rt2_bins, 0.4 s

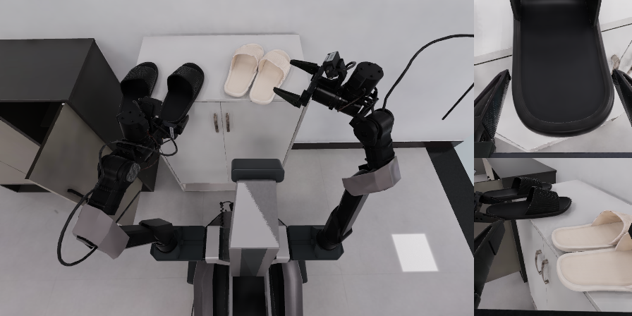R 303 -84 633, 48 87 6, 87 -48 0, 106. L 293 244 492, 90 -30 -31, -31 -95 0, 90. Camera -166 48 1080, 46 0 -89, -1 -100 0

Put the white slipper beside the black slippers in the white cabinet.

0 128 128 128 128 128 128 0 121 130 134 128 128 127 33
